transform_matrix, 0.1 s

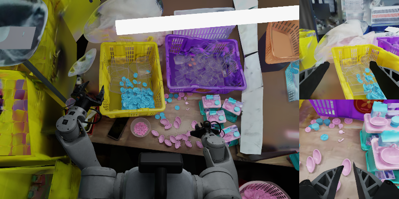R 337 -249 99, 66 6 -75, 9 -100 0, 24. L 460 308 324, 94 -24 -24, -25 -97 -2, 82. Camera 16 27 1188, 39 1 -92, 3 -100 0
right matrix: 0.746 0.092 0.660 0.337 0.068 -0.996 0.063 -0.249 0.663 -0.002 -0.749 0.099; gripper: 0.024
left matrix: 0.230 -0.252 0.940 0.460 -0.081 -0.967 -0.240 0.308 0.970 -0.021 -0.243 0.324; gripper: 0.082

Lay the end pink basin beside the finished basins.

done
